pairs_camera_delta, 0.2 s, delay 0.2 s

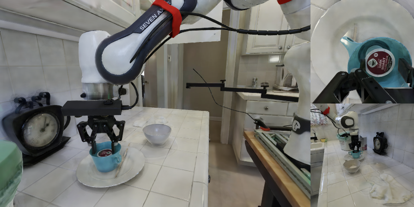R -163 149 481, 0 97 23, -100 2 -7, 56. Camera 324, -2 -97 -24

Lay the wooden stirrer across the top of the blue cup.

position x=+27 y=-38 z=+41 rotation rx=+2.7 ry=+2.3 rz=+3.0 grip=-11
